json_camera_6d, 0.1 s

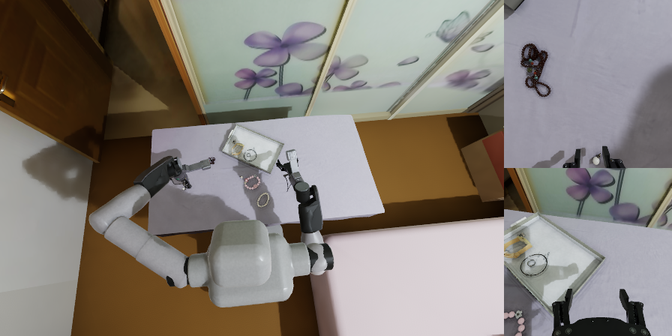R 175 -40 1229, -16 -55 82, 97 -23 4, 70. L -338 77 1281, 2 31 95, 36 88 -29, 33. Camera 1285, -1 -32 -95
{"right": {"position": [0.175, -0.040, 1.229], "rotation": [-0.166, -0.805, -0.570, 0.973, -0.226, 0.035], "gripper": 0.070}, "left": {"position": [-0.338, 0.077, 1.281], "rotation": [0.932, -0.350, 0.098, 0.363, 0.885, -0.293], "gripper": 0.033}}

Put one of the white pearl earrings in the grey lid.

{"right": {"position": [0.175, -0.040, 1.229], "rotation": [-0.166, -0.805, -0.570, 0.973, -0.226, 0.035], "gripper": 0.070}, "left": {"position": [-0.352, 0.088, 1.283], "rotation": [0.934, -0.342, 0.099, 0.356, 0.887, -0.294], "gripper": 0.033}}
